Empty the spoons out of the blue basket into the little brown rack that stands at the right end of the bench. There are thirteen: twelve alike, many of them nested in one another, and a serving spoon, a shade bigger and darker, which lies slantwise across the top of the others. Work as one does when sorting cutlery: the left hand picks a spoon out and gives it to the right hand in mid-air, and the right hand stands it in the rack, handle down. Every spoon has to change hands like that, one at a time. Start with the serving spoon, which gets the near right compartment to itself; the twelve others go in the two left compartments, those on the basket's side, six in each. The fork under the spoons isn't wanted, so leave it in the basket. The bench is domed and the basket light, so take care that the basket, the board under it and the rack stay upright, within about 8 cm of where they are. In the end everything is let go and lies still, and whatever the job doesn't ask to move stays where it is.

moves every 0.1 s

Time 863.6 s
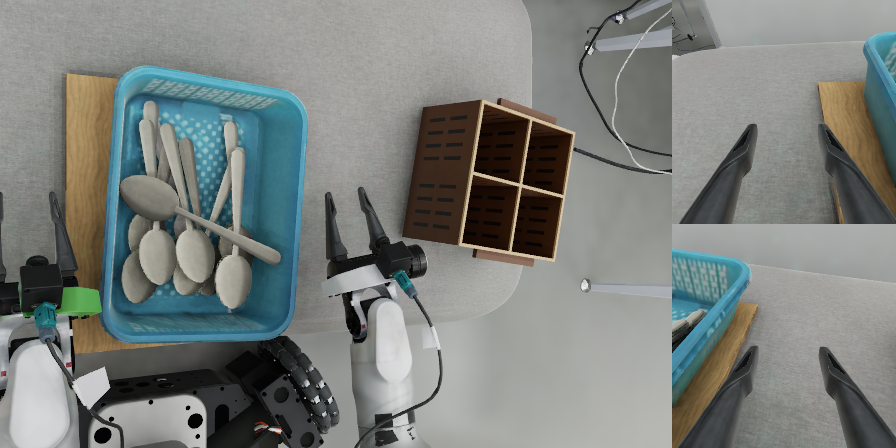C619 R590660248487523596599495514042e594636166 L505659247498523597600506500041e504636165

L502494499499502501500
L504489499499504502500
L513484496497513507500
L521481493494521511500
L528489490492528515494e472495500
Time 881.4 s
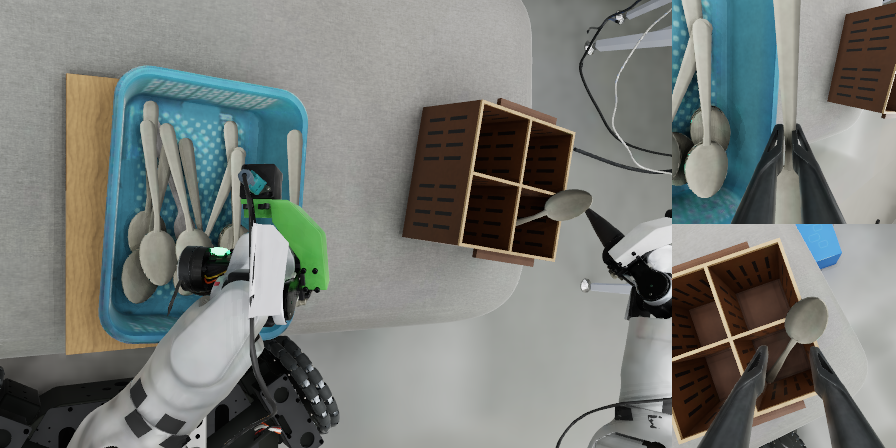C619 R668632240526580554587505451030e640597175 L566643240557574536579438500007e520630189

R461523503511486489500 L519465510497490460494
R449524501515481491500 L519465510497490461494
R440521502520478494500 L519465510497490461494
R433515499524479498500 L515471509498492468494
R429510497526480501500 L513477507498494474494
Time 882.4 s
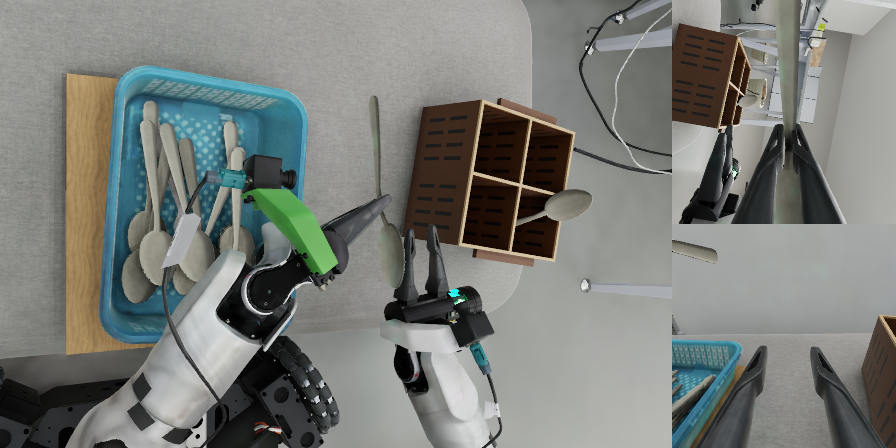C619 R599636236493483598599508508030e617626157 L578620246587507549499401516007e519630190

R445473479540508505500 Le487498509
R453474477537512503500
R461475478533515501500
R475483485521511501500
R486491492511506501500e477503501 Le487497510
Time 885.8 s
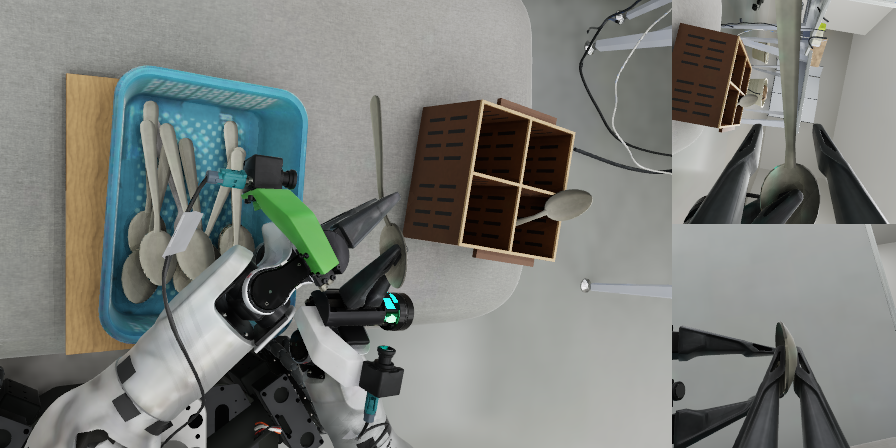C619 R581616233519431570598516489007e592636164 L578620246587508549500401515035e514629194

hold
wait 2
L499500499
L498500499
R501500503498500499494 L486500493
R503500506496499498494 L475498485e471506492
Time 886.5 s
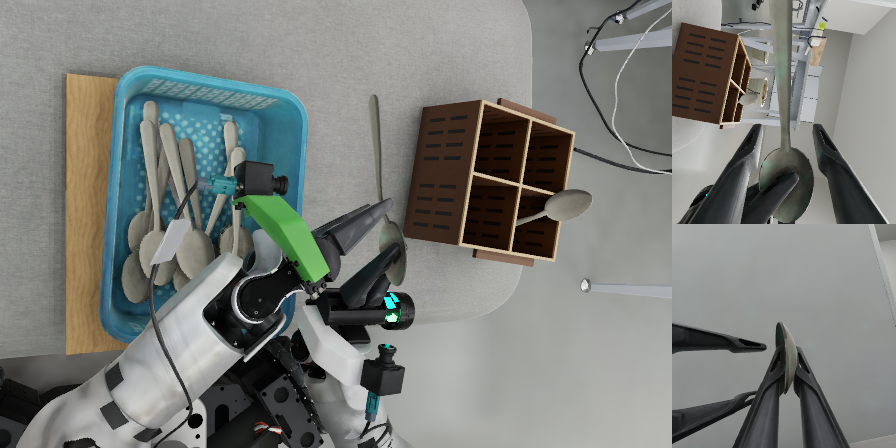C619 R581616234518433572598515490007e594636165 L574619244587507549500401515035e511630193

R512499520488496495494 L478494487505500501500e470503496
R521499532481494493494 L485490491511501502500
R531496540475495490494 L496484494521503505500
R539495547469497488494e534491522 L504481495529504509500
R546490544467502488494e533487527 L508487493532507515500
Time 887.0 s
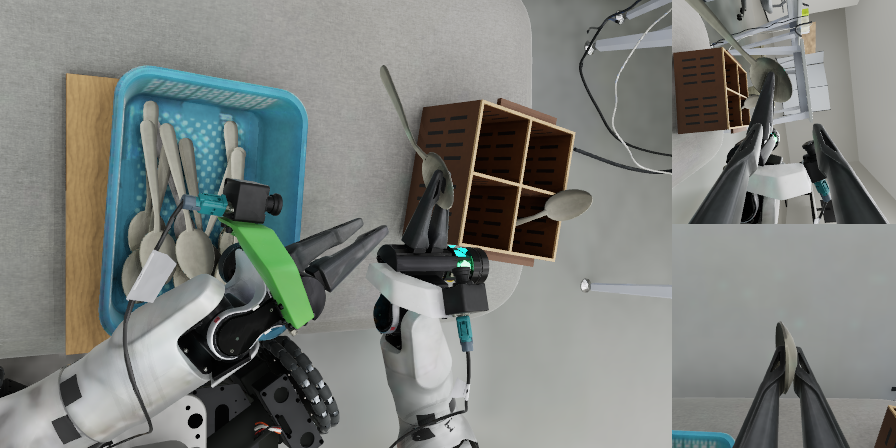C619 R596616253505472596600496494007e608632173 L571612240589500546510403479035e501628196

R552487540466506488494 L510496490531509521500
R558481534466509490494 L507513493524509528500
R562476528467513492494 L503526496519507533500
R562472518469517495494 L493540502511502537500
R561469509471519498494 L486548506504498539500
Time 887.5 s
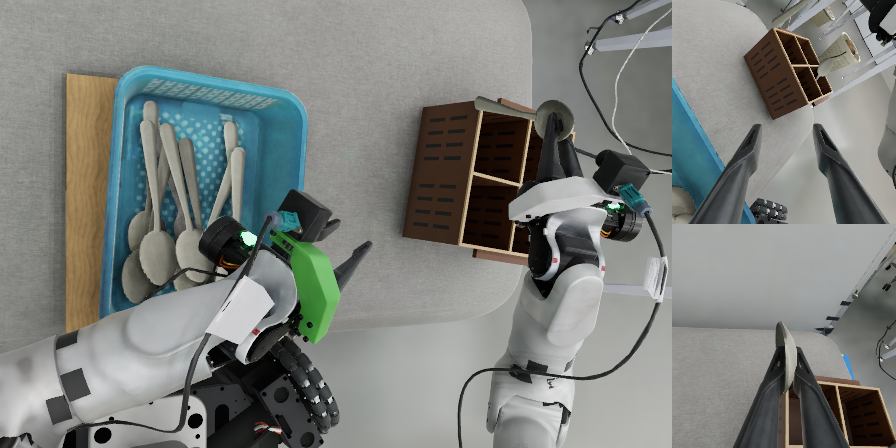C619 R627608267526535590595477481007e624617190 L571625238583538540555436446035e497620204

R553471501475518502494 L474552510497490539500
R546473496479517504494 L465554511492483539500
R530482496486511503494 L458550508488475534500e532544459
R515488497494506503494 L447557505482463534500e542545451
R506495498497502502494 L441556501480456532500e548539448
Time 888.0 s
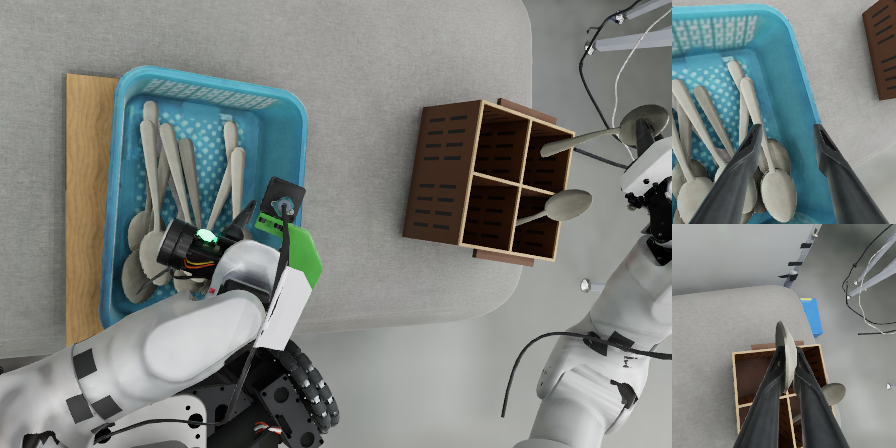C619 R644599265541560569591474468007e628602199 L558644244544573553590470467035e503625199

R502498500 L439554495478452528500e549530450
L449545491480459521500e541520459
Re506493496 L462535488483470515500e531512469
Re506493496 L481520489489484507500e517506483
R501499499 L498506495497497500500
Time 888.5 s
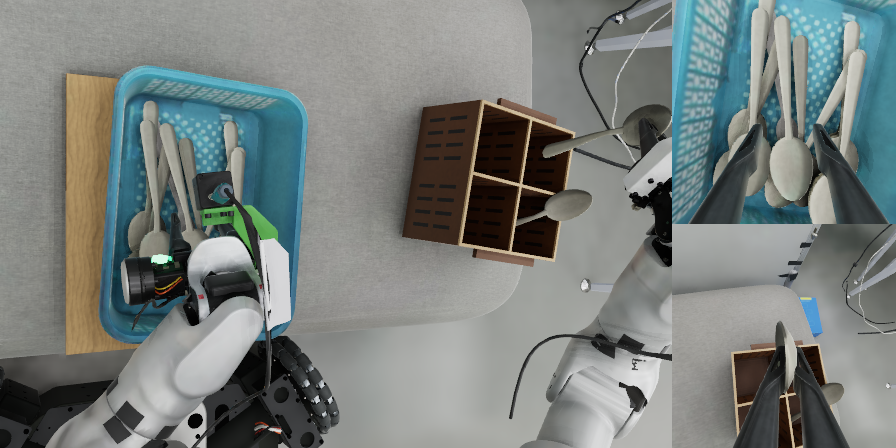C619 R644598265541560569591474468007e629601198 L543657243504588548599490511035e515632187

hold
hold
hold
hold
hold
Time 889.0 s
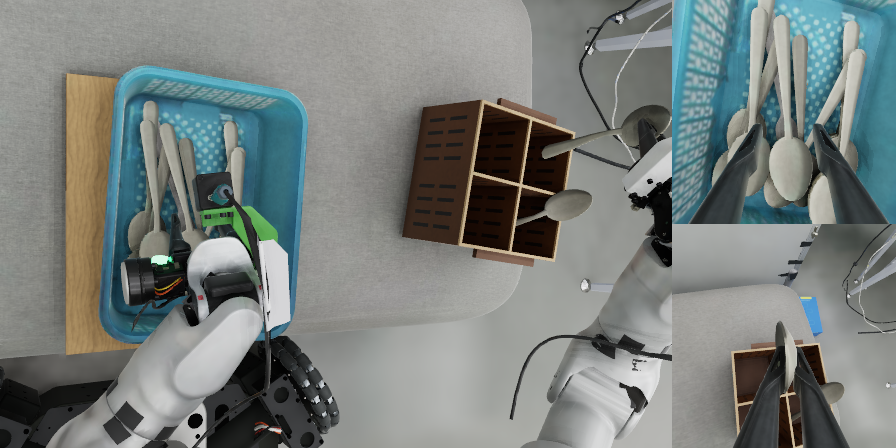C619 R644599265541560569591474468007e629601198 L543657242504588548599490511035e515632187

hold
R500502500500501499494 L500504500498500499481
R499505501 L500509501496499498481
R495518502497504495494 L501519502492498496490
R492530503496506492494 L502527503489498494500
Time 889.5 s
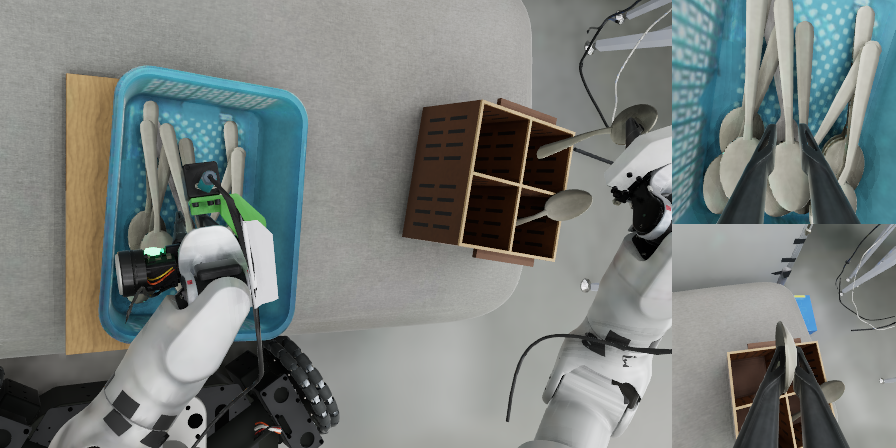C619 R643603266547559566588469464007e628603199 L543663243507592539598486513016e516632187

R489543504494507490494 L502522503492498496500
R488551505493509488494e487516505 L502515502496499498500
R488556506493509488494e480518508 L503510501
R489555506493509487494 L502507500
R489550505493508490494 L502504500
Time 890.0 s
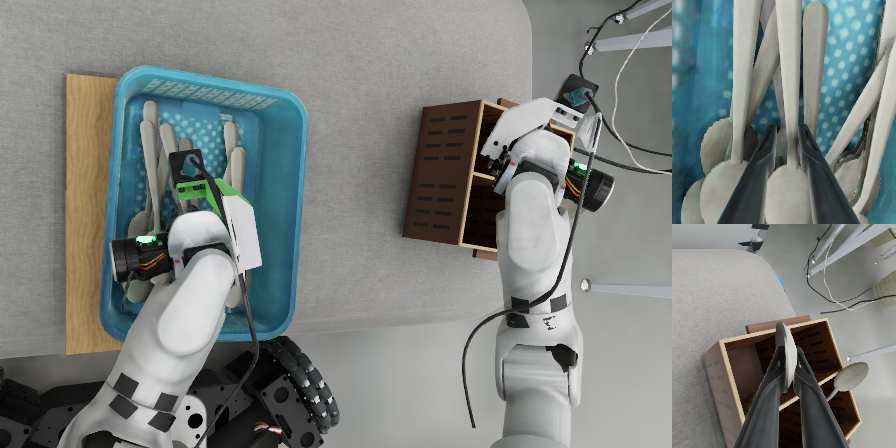C619 R638630269570552549572446456007e618612203 L544670244509593534598485516016e518631189

R491541505495506491494
R495529503497504494494 L501500500500500500484
R496521501498502498494e479508505 L501500500500500500484
R498512500e485507502 L501500500500500500494
R498510499 L501500500500500500494
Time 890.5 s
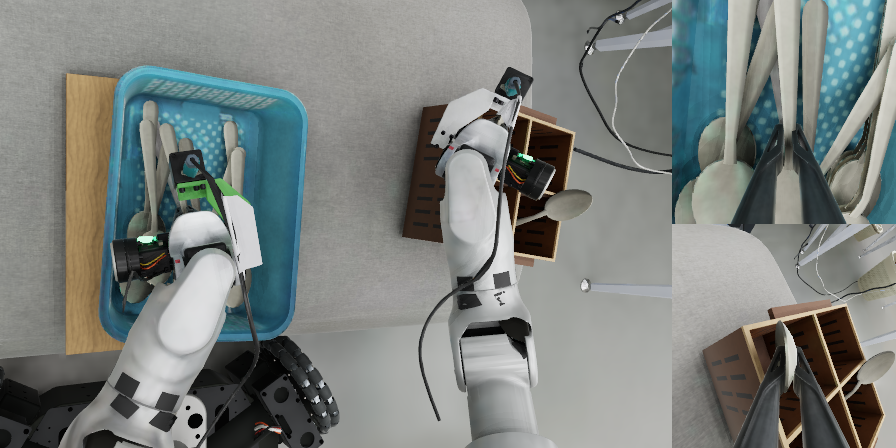C619 R636642270576549543565440454007e608616206 L544670243509594534598484515007e518631189

R500504500499500500515 L500495500500500500494
R500501500499500500515 L500490500
R500500499500500500510 L499481501
L499474501
R496497497 L499478501
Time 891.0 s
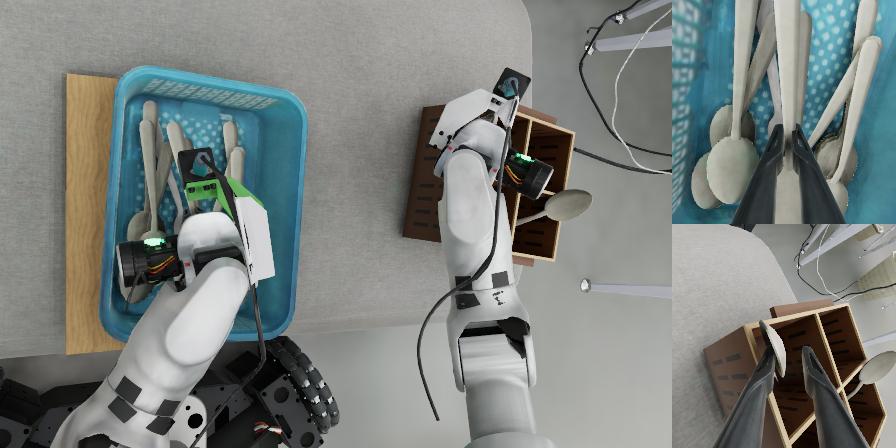C619 R635642270576549543565440454020e608616206 L544662243510594534598484516007e517631190

R492493494e498509493 L499485501
R485487491e498513490 L499493501
R479485487 L499498501
R484488491
R492493495
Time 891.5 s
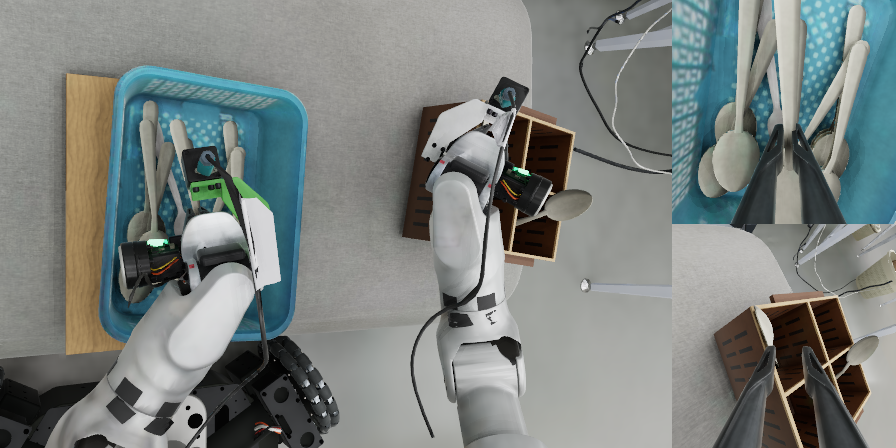C619 R628636265576549543565440454020e608620203 L544659243510594534598484515007e516630191

R497497497e494506497
Re493505498
R498502499
hold
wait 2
L502498500501501498494
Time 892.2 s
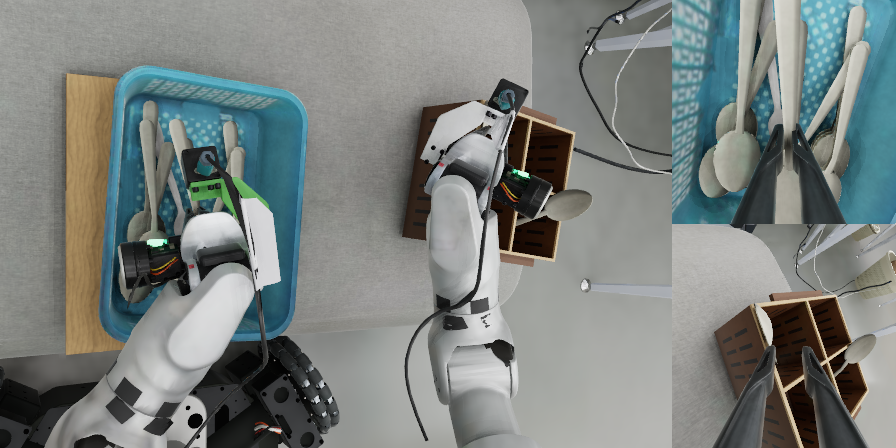C619 R627635265576549543565439454020e606621202 L544659244510593535598484515007e516630190

L504496501502502497494
L513489501504506488494
R500501500e491505498 L521481501506509479494
R499505502503493499511e493510492 L528472502508509470494
R496510504506486499511 L534466502509508463494
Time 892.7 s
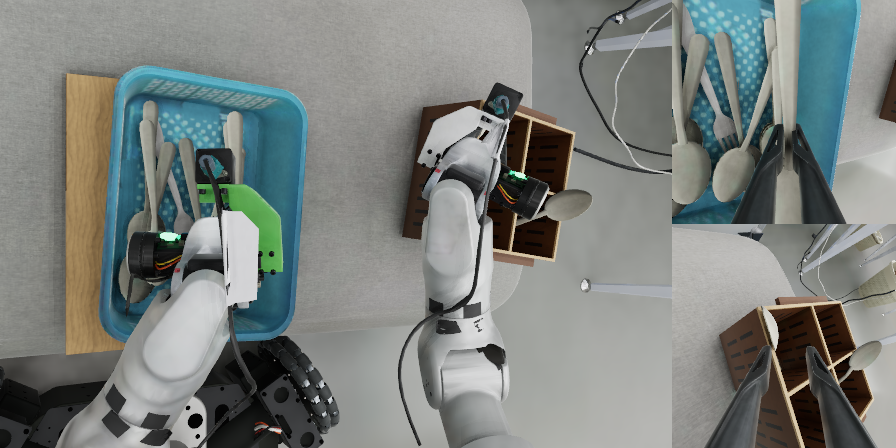C619 R626636266573547551568441457027e605624199 L555648245548578541585448499007e517631188

R490513502513477498505 L534464502507503460494
R484516500519469498500 L533463502504500459494e499501498
R475514490522468501500 L531463502500496459494
R467509483525468504500 L529464503496493460494
R461501474528471507500 L527467502491491464494
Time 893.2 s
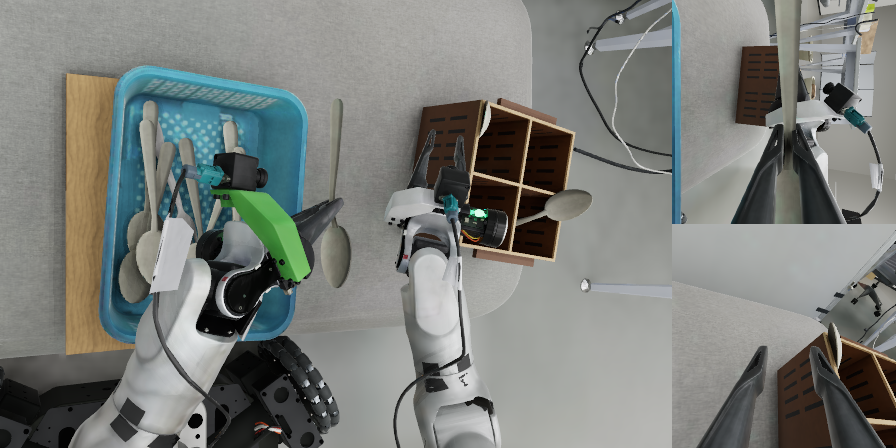C619 R612641262528515595588456481030e609631180 L572628246585523548525403503007e519631187

R457494467530474511500 L524470502488491468494
R456487461531480514500 L517479501490494479494
R456481457532485515500 L511488500494497488494
R459476453534490516500 L506494500497498494494
R463473450534494517500 L502498500
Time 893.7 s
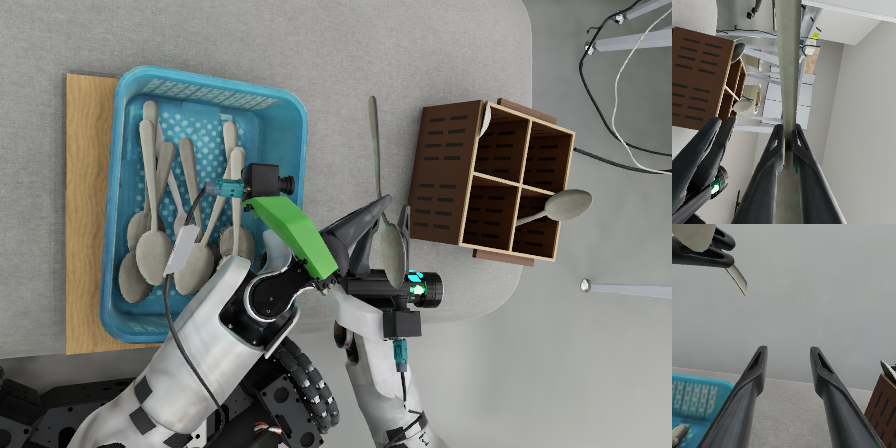C619 R587631240501457590599489494030e601635163 L578620246584505553496401516007e519630189

R471475454529499515500 Le491499507
R478479459525503513500 Le489499509
R488486473517503509500
R495494486508502504500
R499497494504501501500
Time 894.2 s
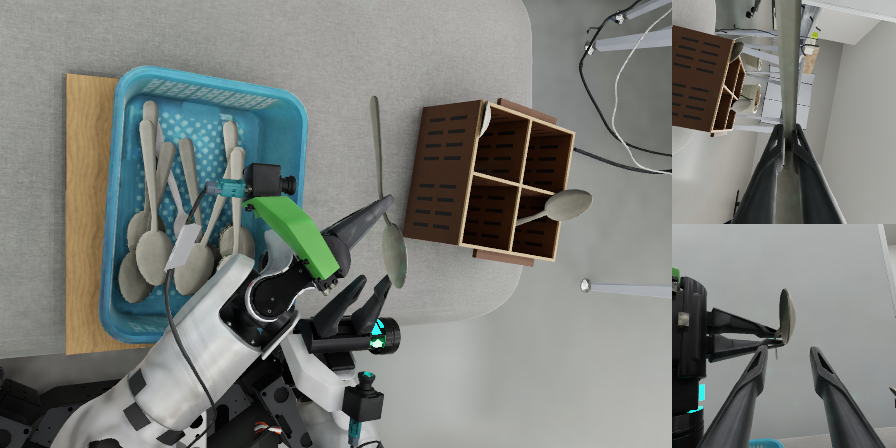C619 R579623225512432572599509492030e591635157 L579620246584505553495401516007e517630191

R500499498 Le493499505
Le493499505
hold
hold
hold
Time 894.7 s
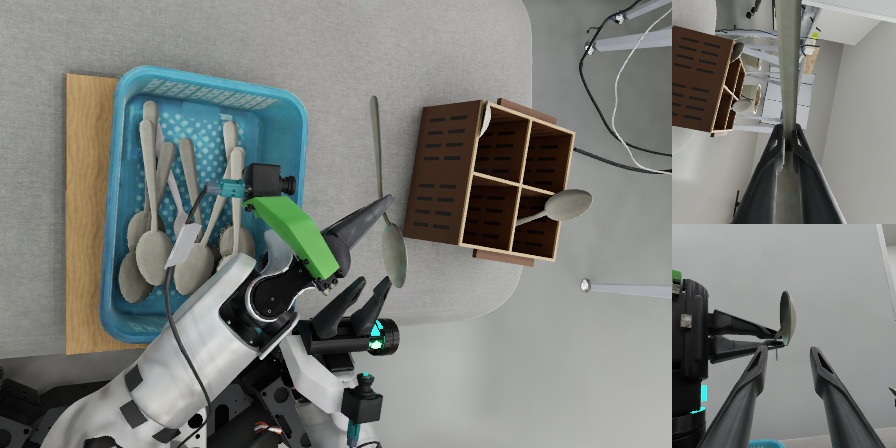C619 R579623225512431571599509492030e591635157 L578620246584505553495401516007e516630191

hold
hold
hold
hold
R502495504
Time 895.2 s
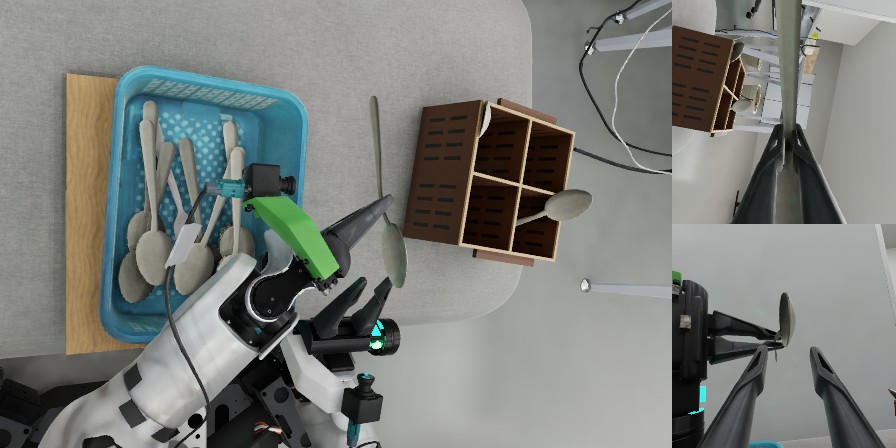C619 R579623225512431571599509491030e591635158 L578620246584505553495401517007e516630192

R503491509
R504484516
R505478521501500499500
R504483514e509502513
R502491506e508501508
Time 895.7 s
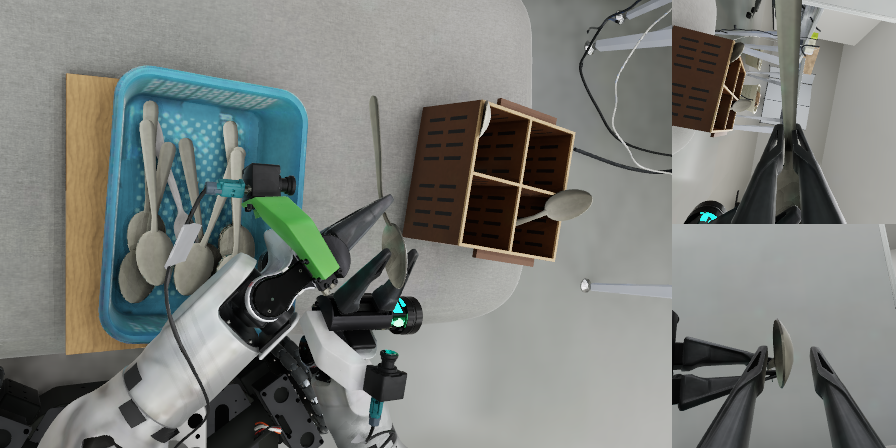C619 R581616232512431571599508491030e593636162 L578620246584505553495401517007e516630192

R500497503501499500470
R500499501501500500470
R500500500500500500485
R500499500500500500494
R500499500500500500494
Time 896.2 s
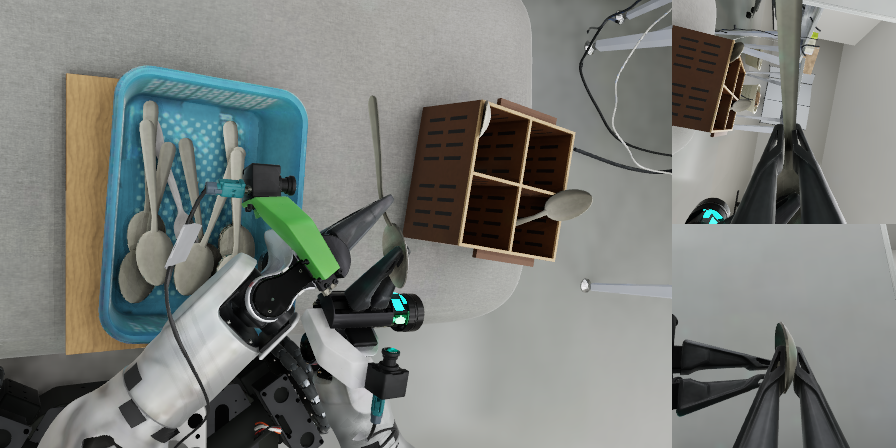C619 R581615233511430571599508492007e594636163 L579620246584505553495401516007e516630192

R500499500500500500494
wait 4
L500501500500500500529
L500501500500500500529
L500500500500500500520
hold
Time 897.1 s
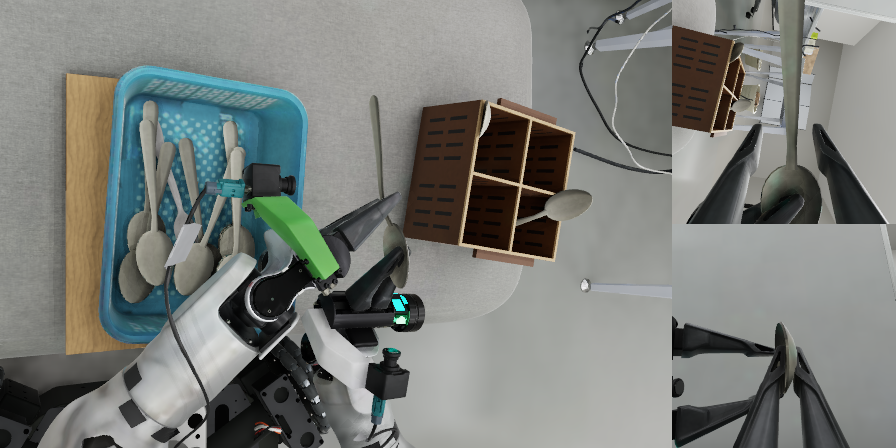C619 R581615233511430571599508492007e594636163 L578620246584505554495401516035e516630192

hold
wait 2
L499500499
L498500499
R501500501498498500494 L487500492
R501499502496496499494 L476498484e471507492
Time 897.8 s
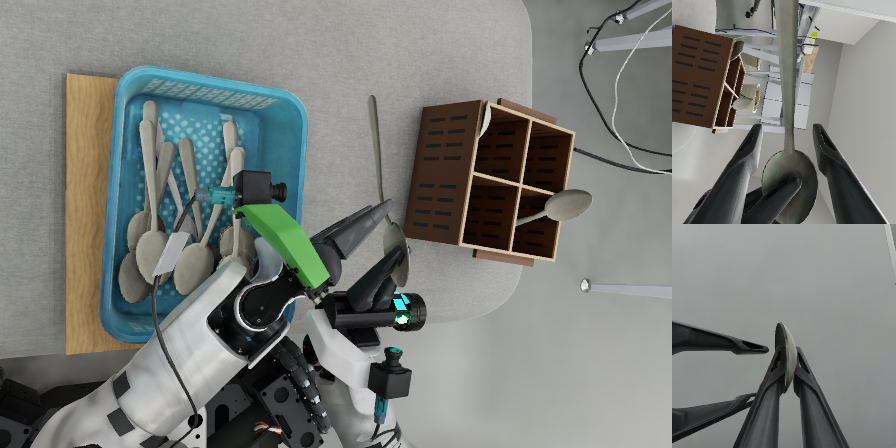C619 R581615233510432572600507493007e596635163 L575619244584504554495401516035e513631191

R503496504488490495494 L480497485505501501500e470503496
R505494507480483491494 L488496488511503503500
R514491510472486485494 L501493488521506506500
R522489513467491479494 L511493488530508509500
R536486518465502479494 L516501485532512515500
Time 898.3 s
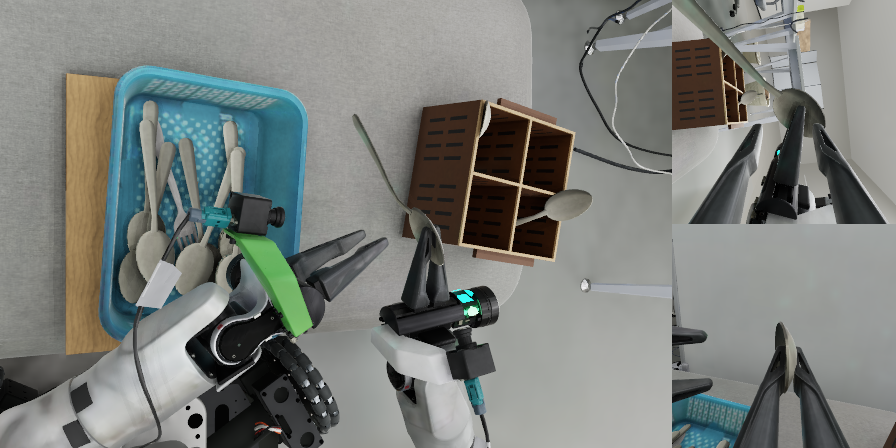C619 R589612239484473595598488513007e614629162 L574617237590496544506402479035e503630193

R548484523465511479494 L518510482531514521500
R564480530465521484494 L515522485526514527500
R576476535465528488494e529472553 L511532488522512532500
R584473540466533495494e523465562 L502541495515507537500
R589471542467535501494e518454565 L495546500510503540500
